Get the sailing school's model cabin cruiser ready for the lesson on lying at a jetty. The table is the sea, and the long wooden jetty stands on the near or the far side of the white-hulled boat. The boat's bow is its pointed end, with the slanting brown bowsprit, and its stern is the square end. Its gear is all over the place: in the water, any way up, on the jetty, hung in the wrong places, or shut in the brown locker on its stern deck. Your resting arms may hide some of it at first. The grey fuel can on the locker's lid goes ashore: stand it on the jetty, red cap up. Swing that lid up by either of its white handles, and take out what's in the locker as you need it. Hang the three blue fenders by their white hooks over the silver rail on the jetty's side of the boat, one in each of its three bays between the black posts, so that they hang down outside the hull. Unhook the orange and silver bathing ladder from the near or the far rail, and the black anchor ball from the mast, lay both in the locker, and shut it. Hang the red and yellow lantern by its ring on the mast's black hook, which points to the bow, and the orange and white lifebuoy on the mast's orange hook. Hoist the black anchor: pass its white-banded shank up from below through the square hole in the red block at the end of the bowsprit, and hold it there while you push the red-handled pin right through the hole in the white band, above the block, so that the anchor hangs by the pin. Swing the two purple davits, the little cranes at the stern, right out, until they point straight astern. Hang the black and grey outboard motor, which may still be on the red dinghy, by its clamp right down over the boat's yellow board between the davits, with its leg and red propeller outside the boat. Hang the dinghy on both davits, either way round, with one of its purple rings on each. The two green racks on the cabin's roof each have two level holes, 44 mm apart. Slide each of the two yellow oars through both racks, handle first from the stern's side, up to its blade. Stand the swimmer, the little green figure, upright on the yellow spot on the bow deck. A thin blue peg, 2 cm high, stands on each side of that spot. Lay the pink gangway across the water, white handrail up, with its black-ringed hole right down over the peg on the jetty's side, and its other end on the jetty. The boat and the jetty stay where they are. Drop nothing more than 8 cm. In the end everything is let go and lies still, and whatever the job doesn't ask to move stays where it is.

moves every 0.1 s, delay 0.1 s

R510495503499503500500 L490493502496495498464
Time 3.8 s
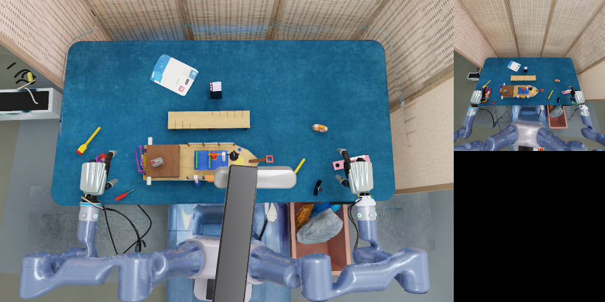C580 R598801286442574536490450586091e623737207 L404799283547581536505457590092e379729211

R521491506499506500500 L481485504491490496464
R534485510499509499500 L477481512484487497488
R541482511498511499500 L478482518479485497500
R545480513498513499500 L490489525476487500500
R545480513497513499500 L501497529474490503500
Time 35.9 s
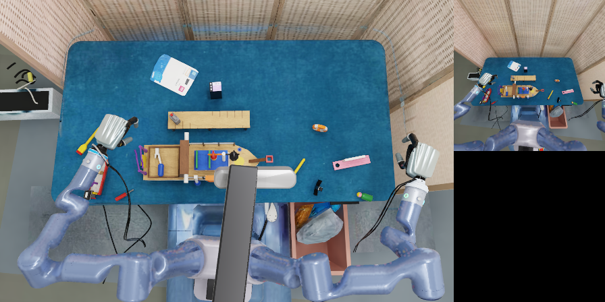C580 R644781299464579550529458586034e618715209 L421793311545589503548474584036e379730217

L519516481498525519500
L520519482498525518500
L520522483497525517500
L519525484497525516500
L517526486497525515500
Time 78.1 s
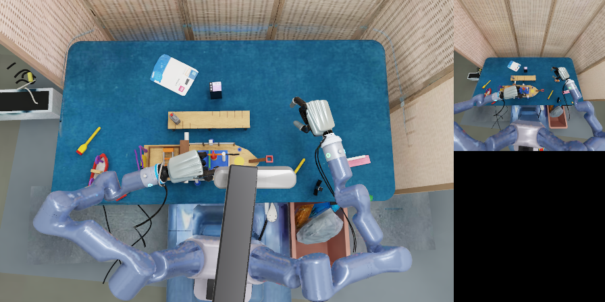C580 R557773326433572517479459589044e616766215 L484774276561576476579442520030e393725249

R505502510503506495500
R502499503
hold
hold
hold
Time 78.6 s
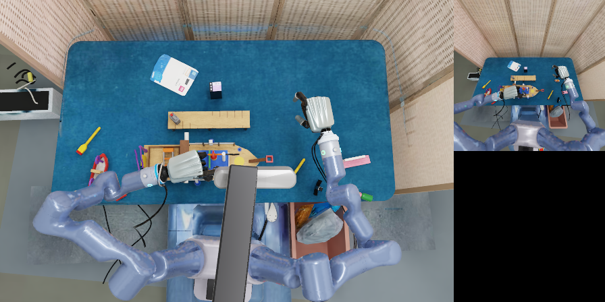C580 R558773329437574522482458589044e613771218 L484774276561576476579443520030e391724247

L488504502504496504490
L476508504507493509490
L462516506509487512490
L455522507512482514490
L454530507510479515490
L457533508509478515490
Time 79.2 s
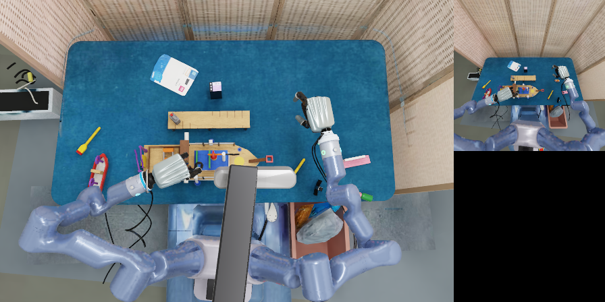C580 R558773329437574523482457589044e613771218 L466783279544589507584456531030e386721236

L461536508508479515490
L465536507507480515490
L470536507507483515490
L473534508507484514490
L474534509507485515490
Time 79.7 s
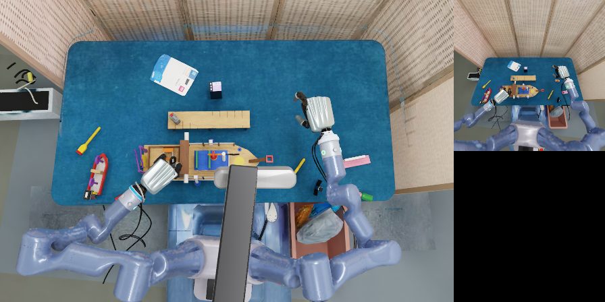C580 R558773329437574523482457589044e613771218 L447801284508594533581474553030e381730224

L474536508507486516490
L476536509508488517490
L477535509508489517490
L482528508507492514490
L486523506505494512490
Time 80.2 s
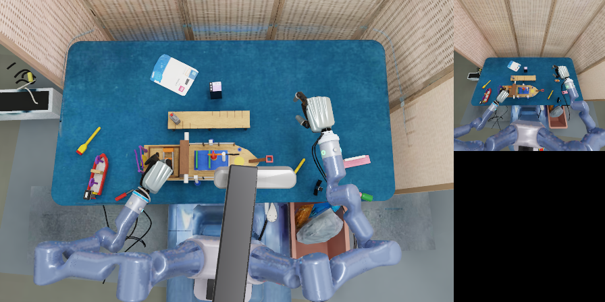C580 R558773329437574523482457589044e613771218 L434819288470584546575491566030e381748215

L489520506505495510490
L490520506505496509490
L494519504504498506490
L498518502
L499518501
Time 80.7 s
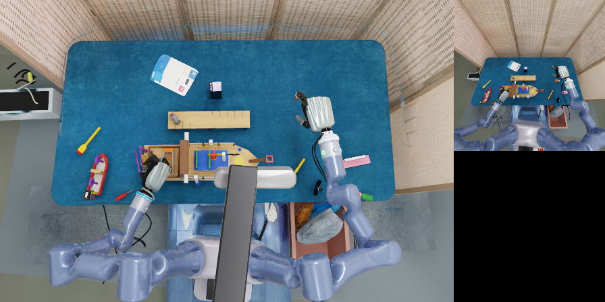C580 R558773329437574523482457589045e613771218 L430828290457575549572496569031e385759213

L500518501
L500518501
L500518501
L500510501
L500503501
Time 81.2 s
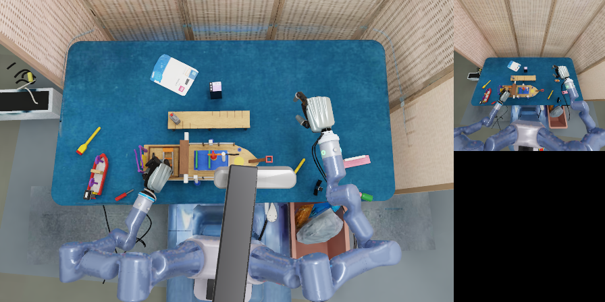C580 R558773329437574523482457589045e613771218 L429836290456575549572497569031e387765214

hold
hold
L501500501500499500518
L501500501500499500518
L501500500500500500514
L500500500500500500505
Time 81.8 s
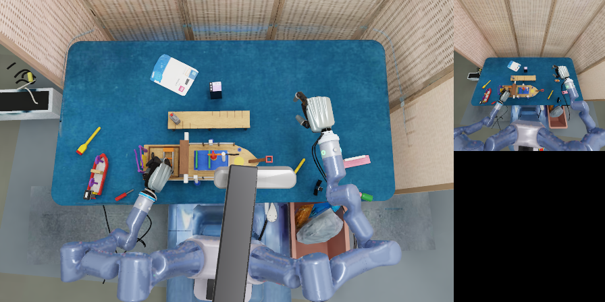C580 R558773329437574523482457589045e613771218 L430836290456575549572497569038e388765214

hold
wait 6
L505491494
L511482488
L512474489499502497500
L511472491498503494500
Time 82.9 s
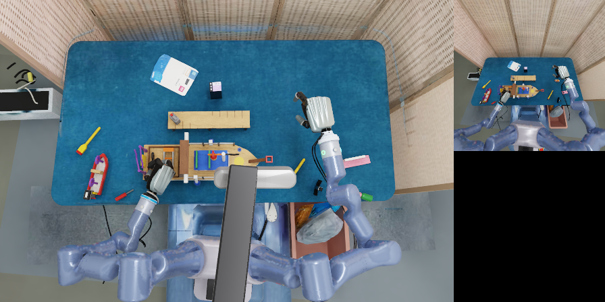C580 R558773329437574523482457589045e613771218 L433831288457575550572496569038e386762213

L506468503497506490500
L505467511496509485500
L502460519496511484500
L503456521494511483500
L502451524492509482500
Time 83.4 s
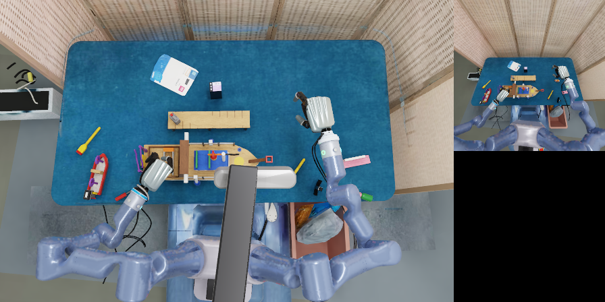C580 R558773329437574523482457589045e613771218 L437815291486588545577481560039e381744220

L502448526489507480500
L501446527485504481500
L499447527482501483500
L499450525480496486500
L499454523478493489500
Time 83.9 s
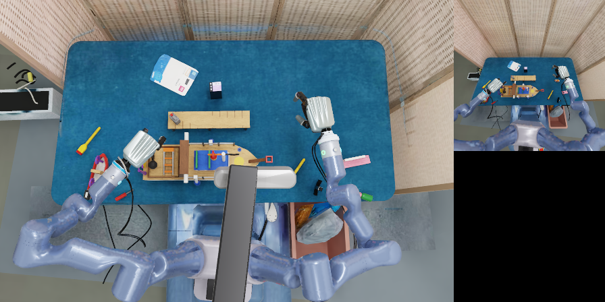C580 R558773329437574523482457589045e613771218 L438787304528595512569471566039e386713230

L499459519477489492500
L498464517478487496500
L499471513478484498500
L499475510479482501500
L500481505480479502500
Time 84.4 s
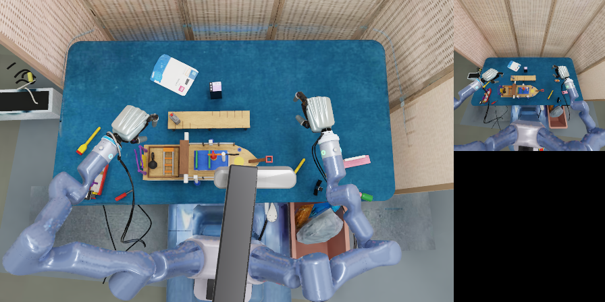C580 R558773329437574523482457589045e613771218 L438770311543588480544499590039e399690228

L500485503482478505500
L503491498483477505500
L503494497485477508500
L506499492486475506500
L507502490488474507500
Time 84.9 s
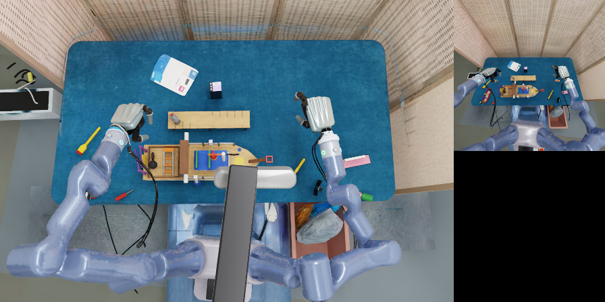C580 R558773329437574523482457589045e613771218 L439766310549583474500530595039e410681227

L506507487490475509500
L509509485491474509500
L510514481493473509500
L512516479495473509500
L513519476497473509500
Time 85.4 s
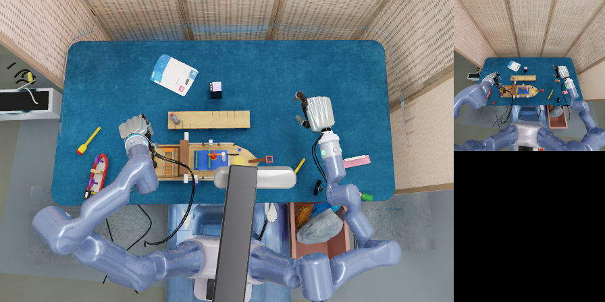C580 R558773329437574523482457589045e613771218 L444772302549586488449539577039e423682241

L514521475498473509500
L515524472500473509500
L516526471503473508500
L517529467504474508500
L518530466506474508500
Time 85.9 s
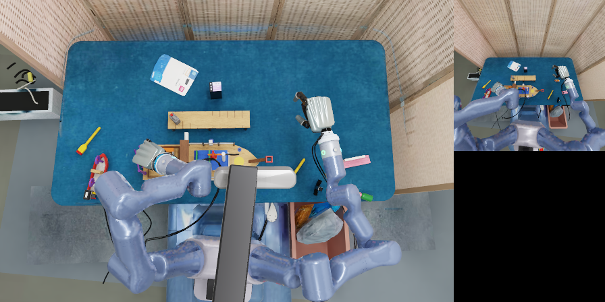C580 R558773329437574523482457589045e613771218 L452784289538591518413528540039e450691256

L520532464508475508500
L521534463510475508500
L519532466510479506500
L517530470510483505500
L511525484507490504500
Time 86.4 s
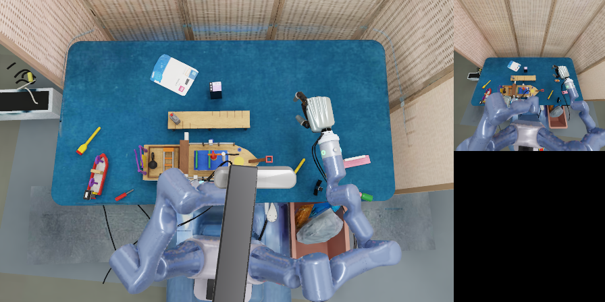C580 R558773329437574523482457589045e613771218 L461798274516588546401515505039e475706258

L507523496502496502500
L503520506
L502519509
L501518510
L501518509
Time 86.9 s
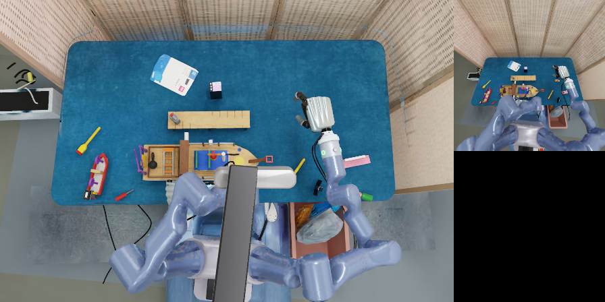C580 R558773329437574523482457589045e613771218 L464810274510586550401513499039e483718257

L500511505
L500504502
hold
hold
hold
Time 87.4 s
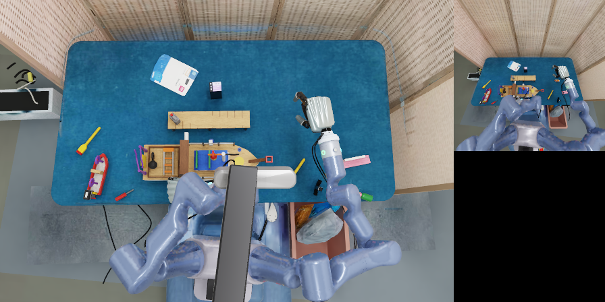C580 R558773329437574523482457589045e613771218 L464812276510586550401513499039e484722257

L500500500500500501477
L500500500501500501477
L500500500501500500491
hold
hold
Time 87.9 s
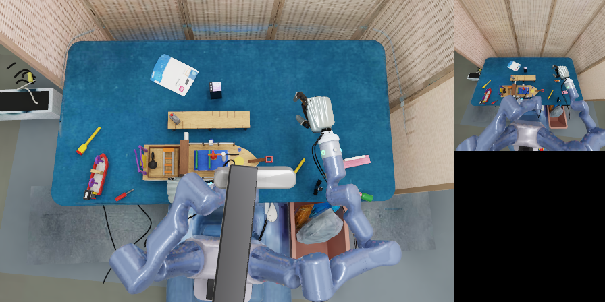C580 R558773329437574523482457589045e613771218 L464812276510586551401512499020e483721258

hold
L492497500500500496500
L483495500500500492500
L478495501500500490500
L478497501500500489500
L477499501500500489500
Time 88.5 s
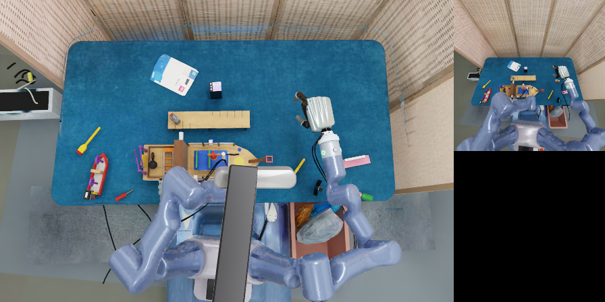C580 R558773329437574523482457589045e613771218 L457811275519584551403523499020e475713261

L477501501500500489500
L477503501500500489500
L477505501500499488500
L478507501500499488500
L479508501500500489500
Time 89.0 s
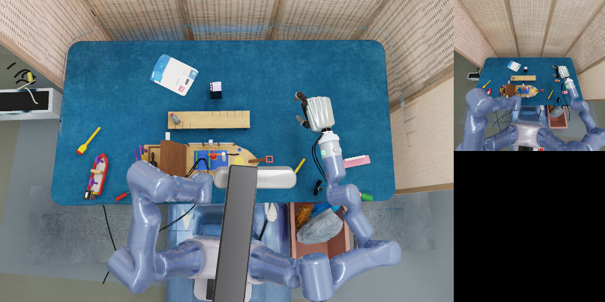C580 R558773329437574523482457589045e613771218 L444813275537578550410543499020e455702264

L480511501500500489500
L480512501501500489500
L481514500501500489500
L482516500500500489500
L484518500499500489500
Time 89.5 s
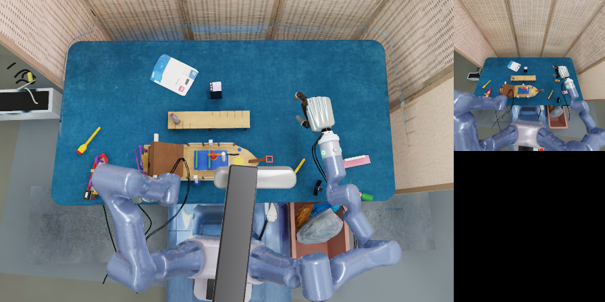C580 R558773329437574523482457589045e613771218 L434820275551569551420560500020e438701265

L486518500500499490500
L491511499500500494500
L494510499500500495500
L495511500500500494500
L494511500500500494500
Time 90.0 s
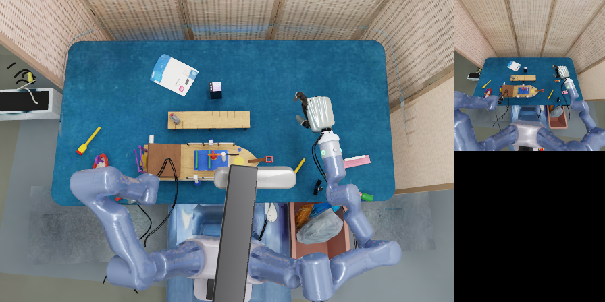C580 R558773329437574523482457589045e613771218 L429826275560562551428570499020e426704265

L495509500500500495500
L496507500500500496500
L497507501
L497507501500500497500
L498507500500500496500
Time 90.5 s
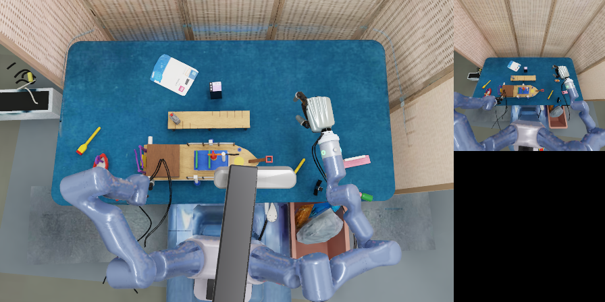C580 R558773329437574523482457589045e613771218 L427830275563558551433574499020e420707264

L497506499500500497500
L498504500
hold
hold
hold
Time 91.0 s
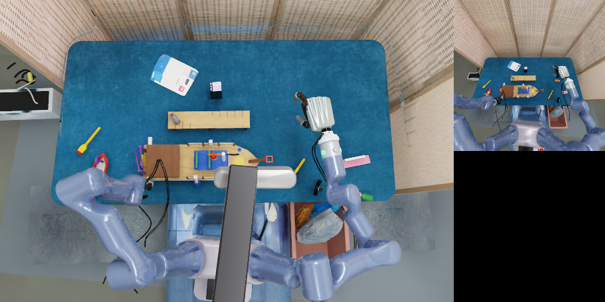C580 R558773329437574523482457589045e613771218 L426832275565556551435576499020e417709264

L501500500500500500519
L501500500500500500519
L500500500500500500510
hold
hold
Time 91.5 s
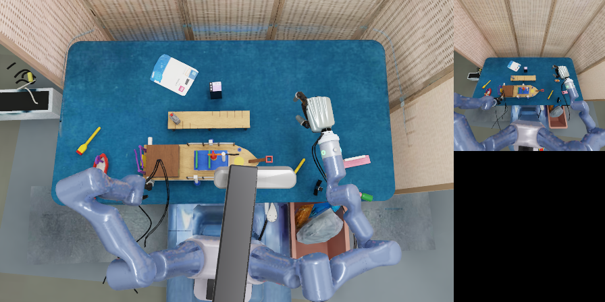C580 R558773329437574523482457589045e613771218 L426832275565556551435576499031e417707263

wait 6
L493493495
L486487490
L480483486499499502500
L480480484497498503500
L487482486492495511500
L495485490489492518500
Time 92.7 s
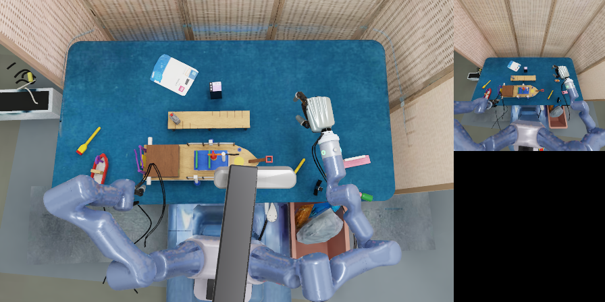C580 R558773329437574523482457589045e613771218 L418824268559564548430571493031e419701259

L506481494486493521500
L508477494483493522500
L522473500487497517500
L531471503490502512500
L529479506495504507500
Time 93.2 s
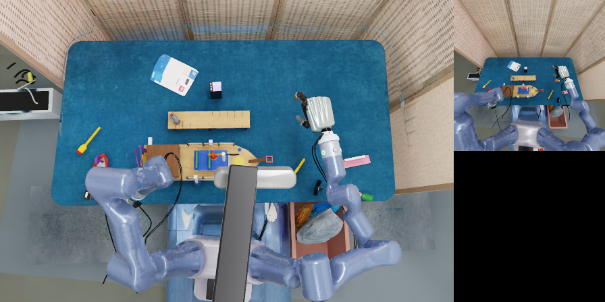C580 R558773329437574523482457589045e613771218 L426812267533589532412541475031e441698264

L522488505499504504500
L511495502499503502500
L504498501
hold
hold
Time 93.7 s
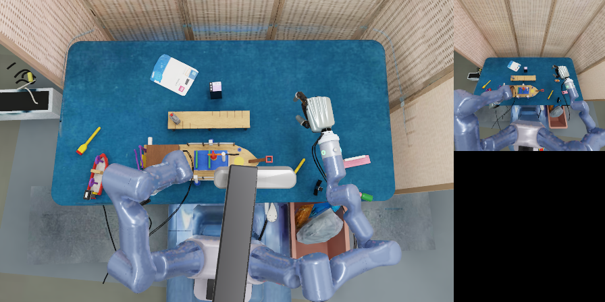C580 R558773329437574523482457589045e613771218 L432809269531590530410538478031e449698263

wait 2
L513499503502502501496
L525498506504505502500
L534501506505507504500
L534503505505506506500
L536505505505506506500
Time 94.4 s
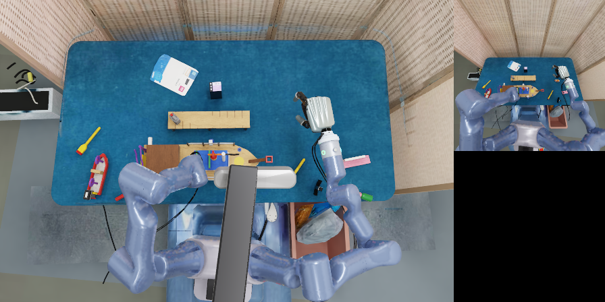C580 R558773329437574523482457589045e613771218 L442809271529590534407535486031e458700262

L534507504505505507500
L534510502505505508500
L534511501506505508500
L520507500503503505500
L519508500503502506500
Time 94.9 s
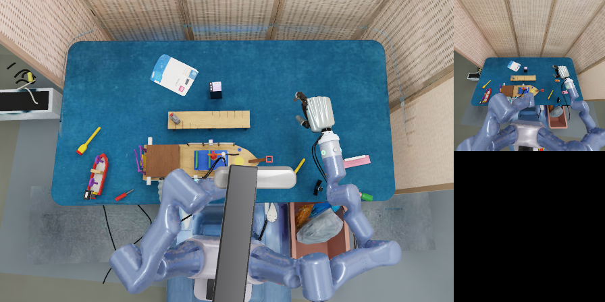C580 R558773329437574523482457589045e613771218 L460813274521589541403524497031e481713257

L524511502505502509500
L523512499504503507500
L513512501502502505500
L510514505502501503500
L505509504
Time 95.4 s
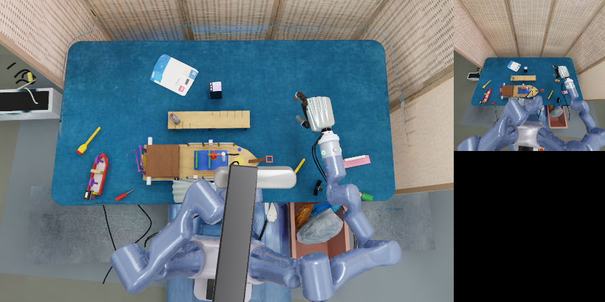C580 R558773329437574523482457589045e613771218 L470819275514588546401515501031e490725252

L501508504
L500510506
L500511506
L499507504
L499506503
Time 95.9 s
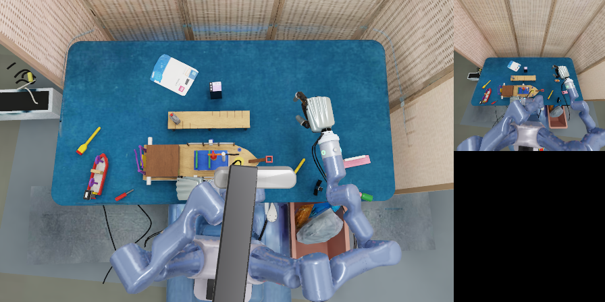C580 R558773329437574523482457589045e613771218 L471823278513588546401514502031e491732251

L499506503
L499506504
L499506504
L500506503
L499504502
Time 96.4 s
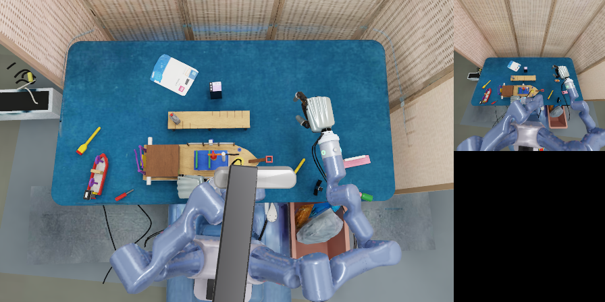C580 R558773329437574523482457589046e613771218 L471826279513588546401514502031e491735251

L498502501
hold
hold
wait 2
L500500501500500501470
L500500501500500501470
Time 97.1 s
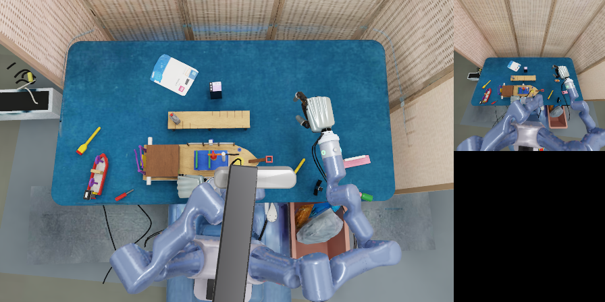C580 R558773329437574523482457589046e613771218 L471827279513588546401514501012e491736251

L499500500500500500492
L500500500500500500492
L500500500500500500492
hold
hold
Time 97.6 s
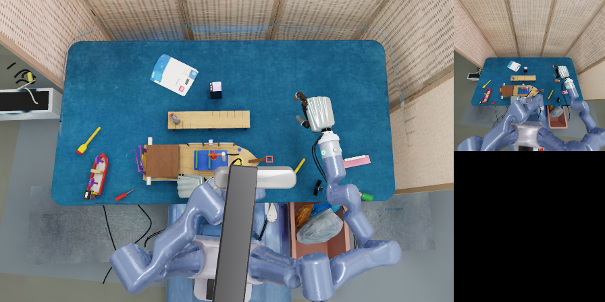C580 R558773329437574523482457589046e613771218 L471827279513588546401513501012e491736251

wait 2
L501487499
L501475499
L501468495500502500492
L499466490499504500492
L498463493496511499492
L497460498494517499492
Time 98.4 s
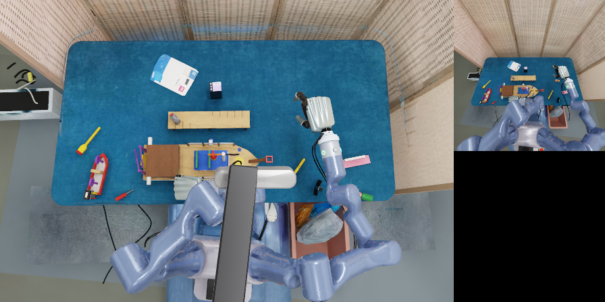C580 R558773329437574523482457589046e613771218 L470813276514589543401513506012e490721250

L496455503493522499492
L496451504493525499492
L497447507493527497492
L498445509493528496492
L499445513494528495492
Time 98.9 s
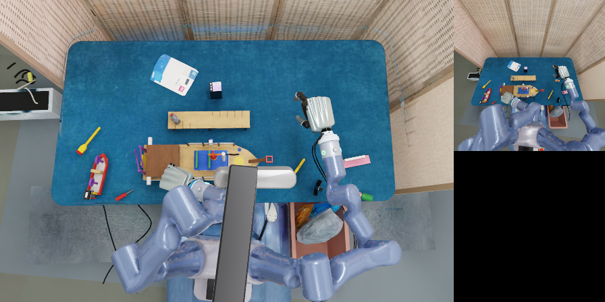C580 R558773329437574523482457589046e613771218 L466789277529594519413518545012e477693245

L501447515495528495492
L502450518496528494492
L503452520496528493492
L505456522497527492492
L507459524498527491492
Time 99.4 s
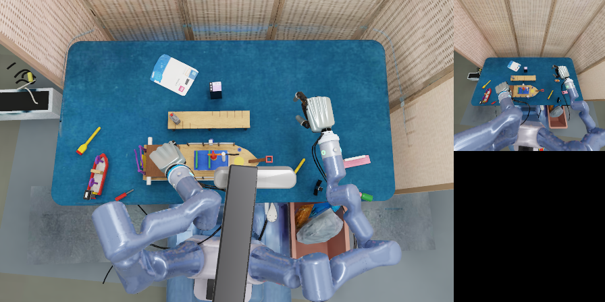C580 R558773329437574523482457589046e613771218 L467762286538591485455532583012e443674234

L510465525499527490492
L511469528500527490492
L513478528500527490492
L515484528500526489492
L517494526501527490492
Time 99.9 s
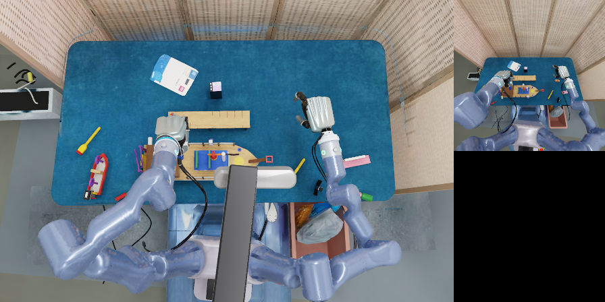C580 R558773329437574523482457589046e613771218 L472749299534586461509538592012e422676230

L519501526502526490492
L521512523502526491492
L523519522503526491492
L523531518503526491492
L524539516503526491492
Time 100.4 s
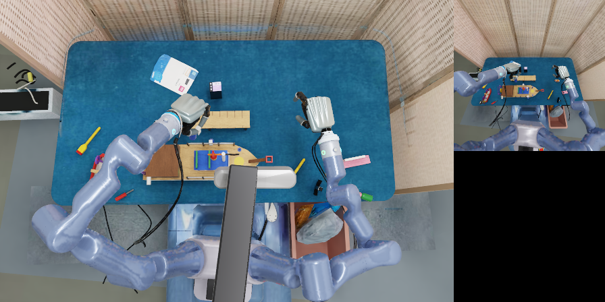C580 R558773329437574523482457589046e613771218 L480755310521586454555529579012e415685240

L523547511503525493492
L524550508503524494492
L522553503503522496492
L520554500503520496492
L518553497502519497492
